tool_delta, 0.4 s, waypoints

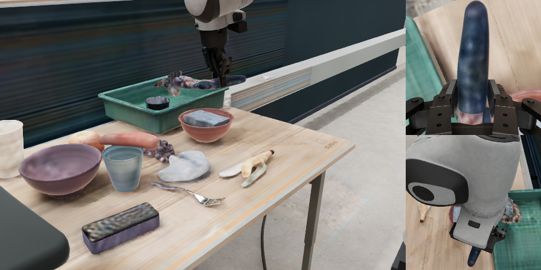R 47 275 1044, 13 98 15, 45 8 -89, 29. Camera 409, 0 40 92, 100 0 0

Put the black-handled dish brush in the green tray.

R417390498503498492471
